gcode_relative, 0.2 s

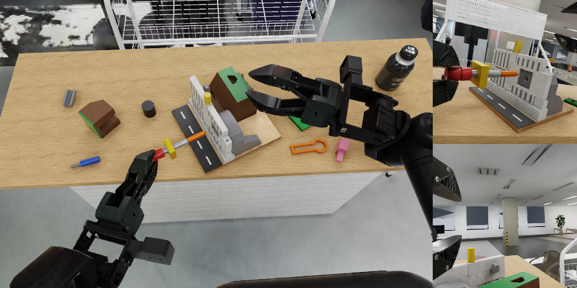R 524 -32 311, 35 94 3, -2 4 -100, 52. L 436 178 185, 92 -35 -17, -23 -14 -96, 18. Camera 136 55 827, 45 -2 -89, -5 -100 0

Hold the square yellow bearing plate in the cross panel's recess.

T1 G91 G1 X0.0 Y0.0 Z0.0 A0.0 B0.0 C0.0 S51.9
T2 G91 G1 X0.0 Y-2.2 Z-5.3 A0.8 B0.3 C0.0 S0.0
